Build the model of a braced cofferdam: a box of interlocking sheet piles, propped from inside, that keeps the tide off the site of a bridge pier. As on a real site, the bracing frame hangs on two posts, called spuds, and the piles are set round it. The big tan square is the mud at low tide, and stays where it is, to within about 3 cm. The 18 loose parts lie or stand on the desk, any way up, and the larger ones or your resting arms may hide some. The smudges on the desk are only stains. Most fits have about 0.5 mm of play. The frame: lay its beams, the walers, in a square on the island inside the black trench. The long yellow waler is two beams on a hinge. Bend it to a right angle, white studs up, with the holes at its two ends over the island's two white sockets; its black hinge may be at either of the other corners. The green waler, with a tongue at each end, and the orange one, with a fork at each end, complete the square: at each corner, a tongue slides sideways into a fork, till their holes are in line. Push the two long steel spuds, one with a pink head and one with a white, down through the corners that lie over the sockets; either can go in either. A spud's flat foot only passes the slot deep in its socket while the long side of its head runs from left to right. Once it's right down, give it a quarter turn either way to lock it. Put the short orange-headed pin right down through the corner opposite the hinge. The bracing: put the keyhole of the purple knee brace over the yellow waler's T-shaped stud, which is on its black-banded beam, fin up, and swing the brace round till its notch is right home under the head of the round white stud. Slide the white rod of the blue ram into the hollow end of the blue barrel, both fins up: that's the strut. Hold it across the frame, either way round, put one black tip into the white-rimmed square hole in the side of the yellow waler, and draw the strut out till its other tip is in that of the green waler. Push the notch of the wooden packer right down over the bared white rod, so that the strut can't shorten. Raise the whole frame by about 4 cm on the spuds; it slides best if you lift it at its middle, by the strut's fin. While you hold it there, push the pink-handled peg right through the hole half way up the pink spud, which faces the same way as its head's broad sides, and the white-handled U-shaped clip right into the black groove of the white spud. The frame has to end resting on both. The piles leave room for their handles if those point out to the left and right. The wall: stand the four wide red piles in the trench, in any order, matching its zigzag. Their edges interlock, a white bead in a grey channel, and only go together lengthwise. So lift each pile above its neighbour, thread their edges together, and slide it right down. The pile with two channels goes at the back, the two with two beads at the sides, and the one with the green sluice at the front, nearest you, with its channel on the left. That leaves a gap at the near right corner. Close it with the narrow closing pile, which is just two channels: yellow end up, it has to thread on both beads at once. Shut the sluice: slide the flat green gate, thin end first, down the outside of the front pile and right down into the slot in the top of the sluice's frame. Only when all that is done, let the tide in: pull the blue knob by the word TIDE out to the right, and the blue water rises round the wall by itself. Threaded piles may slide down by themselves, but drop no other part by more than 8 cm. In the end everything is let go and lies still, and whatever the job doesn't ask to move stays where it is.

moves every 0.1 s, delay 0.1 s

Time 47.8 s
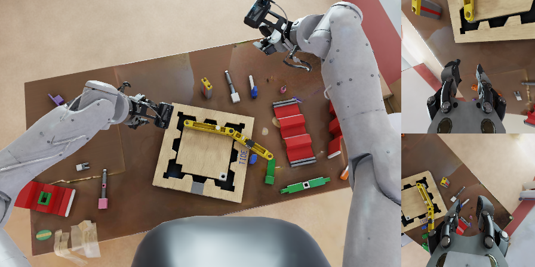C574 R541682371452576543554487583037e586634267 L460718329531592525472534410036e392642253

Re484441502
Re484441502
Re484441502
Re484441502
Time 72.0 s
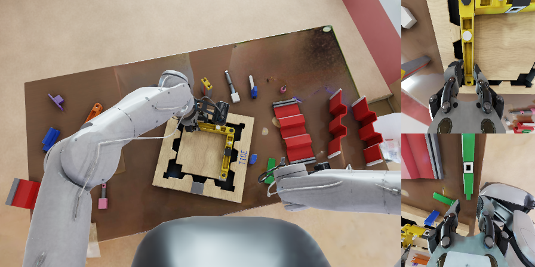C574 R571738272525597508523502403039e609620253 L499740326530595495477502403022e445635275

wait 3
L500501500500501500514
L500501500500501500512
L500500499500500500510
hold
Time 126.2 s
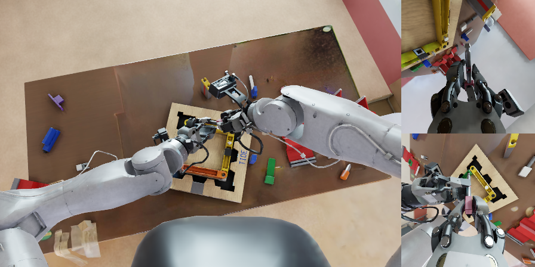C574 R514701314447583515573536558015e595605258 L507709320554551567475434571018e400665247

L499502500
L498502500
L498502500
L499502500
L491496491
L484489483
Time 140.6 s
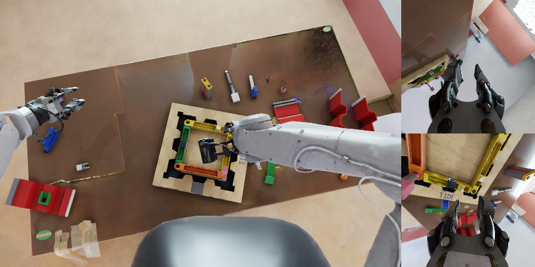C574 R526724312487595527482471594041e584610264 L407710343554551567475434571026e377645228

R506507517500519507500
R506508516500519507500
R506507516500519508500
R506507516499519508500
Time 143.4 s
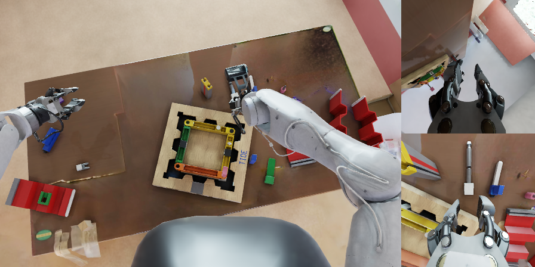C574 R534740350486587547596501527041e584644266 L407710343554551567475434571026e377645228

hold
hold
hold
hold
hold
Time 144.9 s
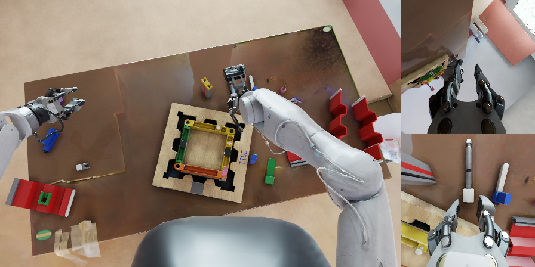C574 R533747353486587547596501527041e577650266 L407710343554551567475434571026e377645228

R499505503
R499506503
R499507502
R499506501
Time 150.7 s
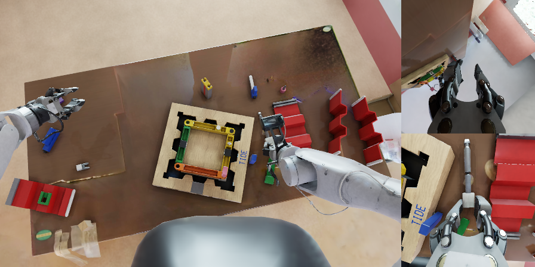C574 R561749313488586550597500524027e616642246 L407710343554551567475434571026e377645228

R500505499
R500502499
hold
hold
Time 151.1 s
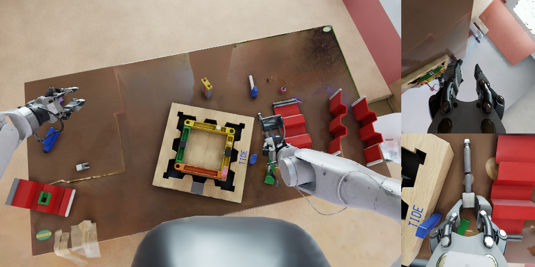C574 R561750313488586550597499524027e616643246 L407710343554551567475434571026e377645228

R500500500500500500514
R500500500500500500512
R500500500500500500510
hold
hold
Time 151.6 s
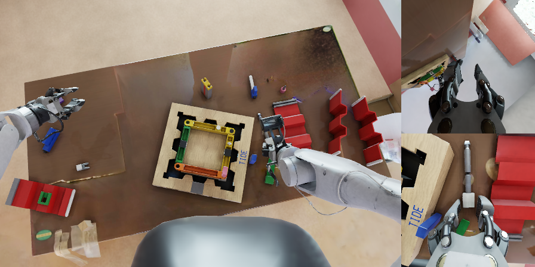C574 R561750313488586550597500524037e616643246 L407710343554551567475434571026e377645228

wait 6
R501488494
R502475488
R500472497493500499500
R499476510486500497500
R495478524485499496500
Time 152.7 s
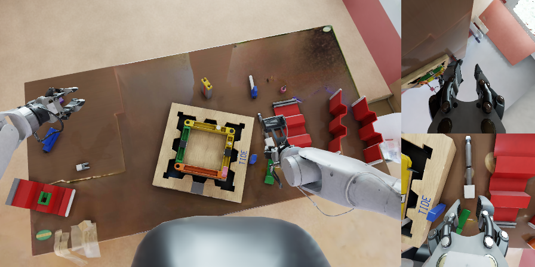C574 R561743309490590542597500523037e617638245 L407710343554551567475434571026e377645228

R494481528484498496500
R494485528483499496500
R494486528484499495500
R495491519491499497500
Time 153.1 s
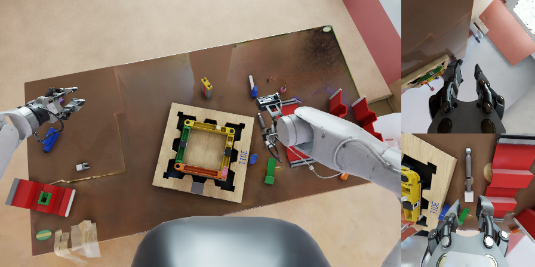C574 R560737317495598517597501525037e606632256 L407710343554551567475434571026e377645228

R495495517493499498500
R497498513490500498500
R496498515491500497500
R496499510494500498500
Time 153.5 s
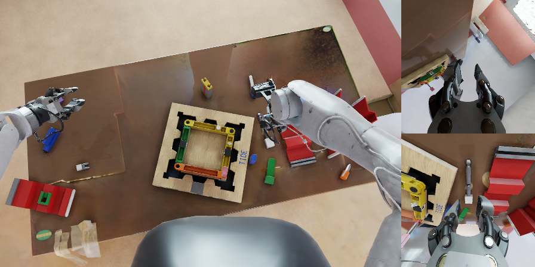C574 R558735323498600503597501526037e595632263 L407710343554551567475434571026e377645228

R497504505
R499508501
R499509500
R500508500499500500500
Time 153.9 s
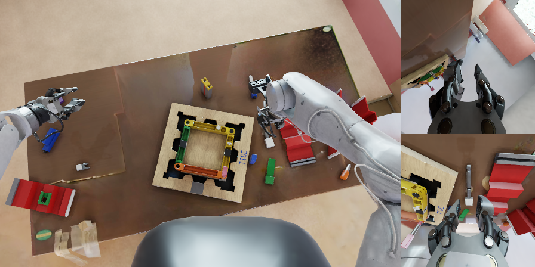C574 R557736326500600500597500525037e590635265 L407710343554551567475434571026e377645228

R500508501
R500507500
R499504499
R499502499
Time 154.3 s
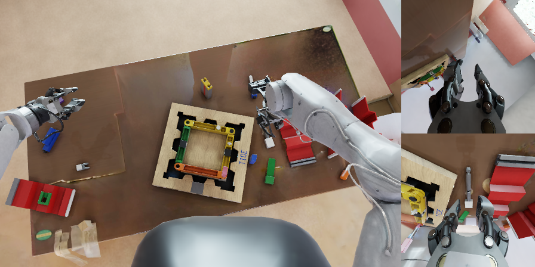C574 R557739326500600499597500525037e588636266 L407710343554551567475434571026e377645228

hold
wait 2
R501509497499500500491
R501516496499499499491
R501514496499500499493
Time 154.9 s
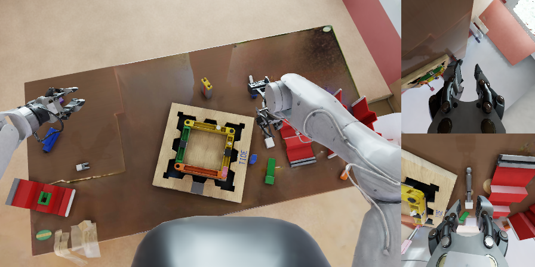C574 R557741326500600499597501526032e588638266 L407710343554551567475434571026e377645228

R500512498
R501511500
R500512499
R500510499
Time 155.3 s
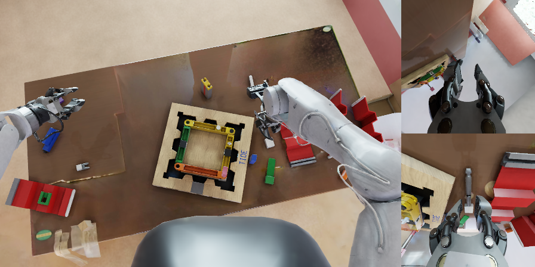C574 R557745325500600498597500525028e586640266 L407710343554551567475434571026e377645228

R500506500
R500506500
R500507500
R501508500
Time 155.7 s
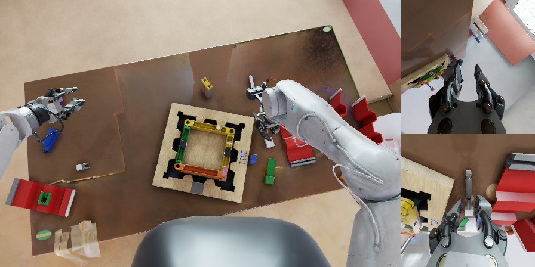C574 R557748325500600498597500525028e585643266 L407710343554551567475434571026e377645228

R501508500
R501505500
R500502499
hold
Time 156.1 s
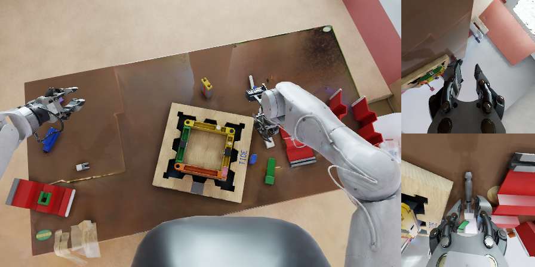C574 R557751325500600498597500525028e584644266 L407710343554551567475434571026e377645228

hold
R500500500500499500472 L500500500500500500514
R500500500500499500472 L500500500500500500514
R500500500500500500484 L500500500500500500509
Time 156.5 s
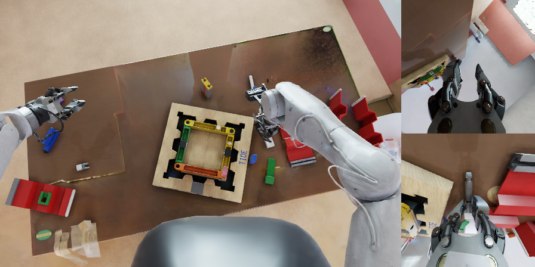C574 R557751325500600498597500526014e584644266 L407710343554551567475434571034e377645228

R501500500500500500489
R501500500500500500489
R500500500500500500489
hold
R501486500 L513497495502502499500
R501471500 L526493490504504498500
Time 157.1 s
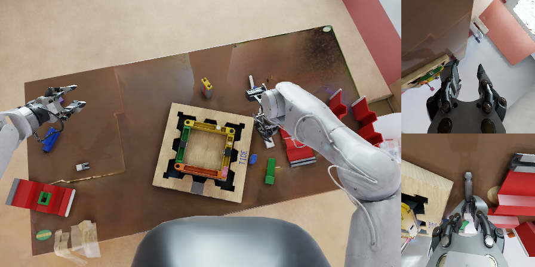C574 R557750325500600498597500526011e584644266 L408709343554550567475433570039e377645228

R497467503502503503490 L534492486505505497500
R493473504504507506490 L534492486506506497500
R492478502504508507490 L535492485506506497500
R496485501502505505490 L522495490503504498500
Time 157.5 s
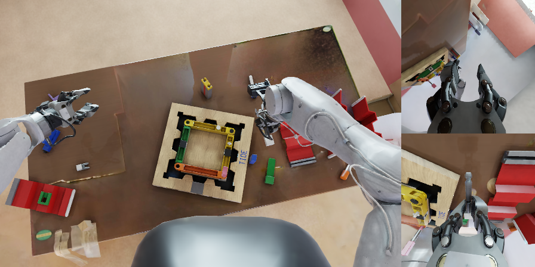C574 R555740325495600500598504520011e590638265 L420706338561543567477429566039e376644225

R495487502503506506490 L522496490503504498500
R491486502504508507490 L528493489505504497500
R489483502504509508490 L536492485506506497500
R493488502502506506490 L523496489503504498500
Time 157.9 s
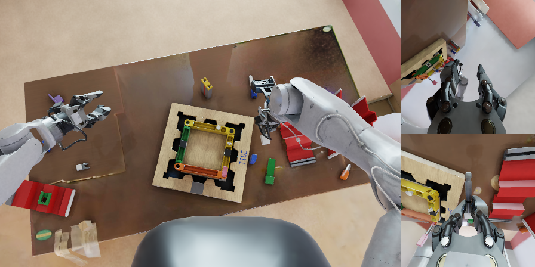C574 R552735325487599505599512511011e596636262 L431703335566536566479425562039e375644224

R493489501502506506490 L522496490503504498500
R490487502504508507490 L528494488505505498500
R487485501504509509490 L535493485506506497500
R493489500502506506490 L524496489503504498500
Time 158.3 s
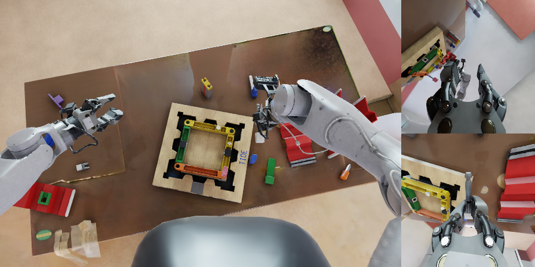C574 R548732325480597510598520503011e600635260 L440701331570531564480422559039e375645224

R493491500502506505490 L524497489503504498500
R490489501503508507490 L529494488505505498500e502510498
R487486500504508509490 L537493485506506497500e504512499
R493491500502506506490 L524494491504503497500
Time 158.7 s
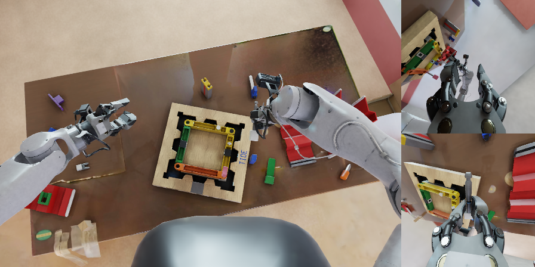C574 R544726326471594518595531493011e605636257 L452698326576524561482418554039e376647224

R492491499502506506490 L524494490503504498500
R489489500503508507490 L529493489505505498500
R487487499503509508490 L537490486506506496500
R492491499502505506490 L524495490503504497500
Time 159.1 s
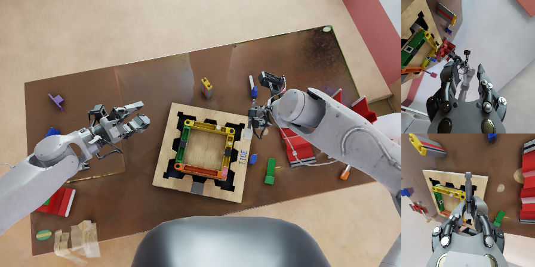C574 R539722326465590524590540484011e609637254 L463695323580517558482415550039e377650224

R492491500503505506490 L524496489503504498500
R490489501503508507490 L529494488505505498500
R487487499503509508490 L537491485506506497500
R492491499502506506490 L524494490504504498500
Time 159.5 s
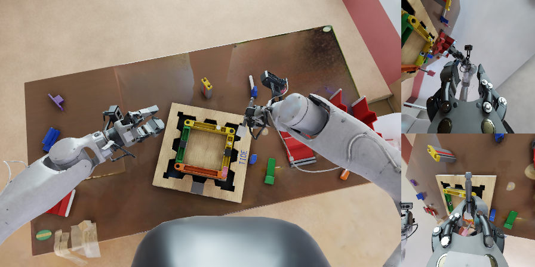C574 R535718327459586532584549477011e612640251 L474693319584511554483412545039e379654226

R492490499502506506490 L525494493504504497500
R489487501504509508490 L531494494505504497500
R487486500504509509490 L534494494505505497500
R485485499504510510490 L527496501503503498500e514517508
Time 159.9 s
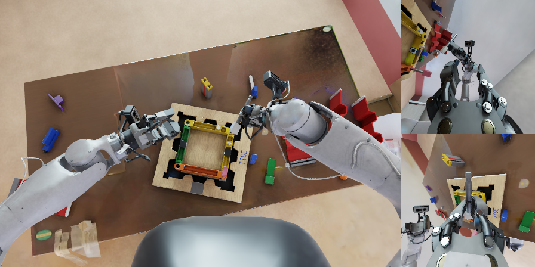C574 R531713327455580540576558471011e614643248 L485690316587505549482410540039e383658229

R482481500505512512490 L522499508e514516508
R479479499505513514490 L512499506
R480480498505514513490 L504500502
R480480499505514513490
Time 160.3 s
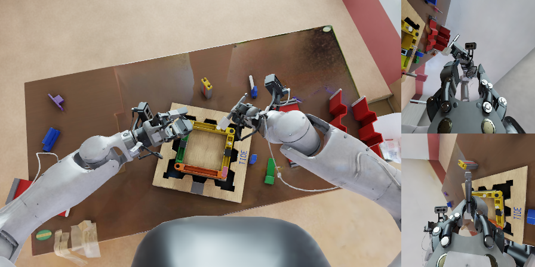C574 R524706328451568554559572463011e615648245 L493690317588503548482410539039e387663232

R478480498506513513490
R480482498505511512490
R481485497504509511490
R485487499503508509490
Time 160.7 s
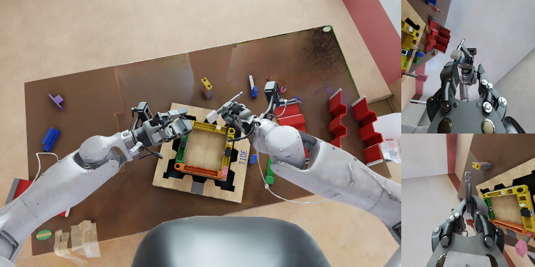C574 R517698328452555568538583459011e614653244 L493690318588503548482410539039e387663232

R490493498501504505490
R491493498502503504490
R493492500502504504490
R491493498502503504490
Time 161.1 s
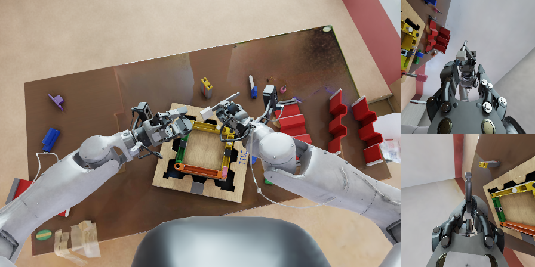C574 R514695328454549574528587459011e613656244 L493690318588503548482410539039e387663232

R492493499502503504490
R493493499501503504490
R493493500501503504490
R493493500502504504490
